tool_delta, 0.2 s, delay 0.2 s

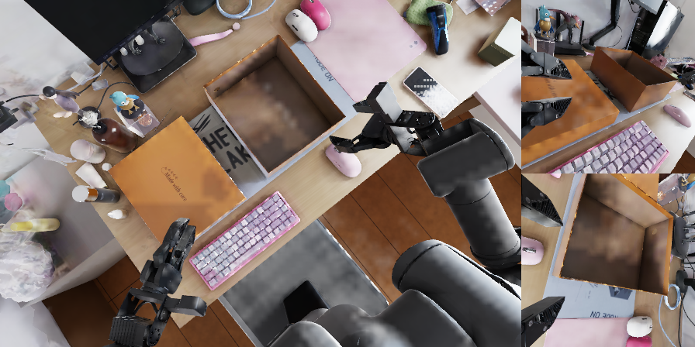R 212 777 235, -52 79 33, 60 6 79, 103. L -181 760 -36, 28 49 82, 27 78 -56, 31. Camera 898, 0 99 12, 100 0 0

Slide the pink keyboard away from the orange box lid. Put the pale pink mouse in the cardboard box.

R459489496496490505499 L522514513485505532479
